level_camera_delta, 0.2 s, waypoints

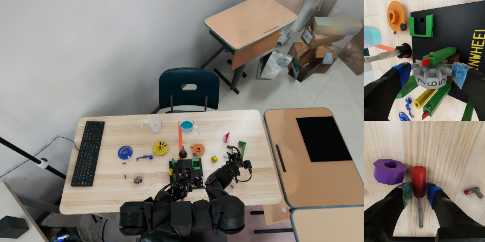R 262 1230 369, 5 100 0, 11 0 -99, 18. L 15 1151 333, 21 78 59, 7 59 -81, 56. Camera 1242, -1 87 50, 100 2 0

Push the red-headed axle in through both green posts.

R500500500500500500486 L500500500500500500486
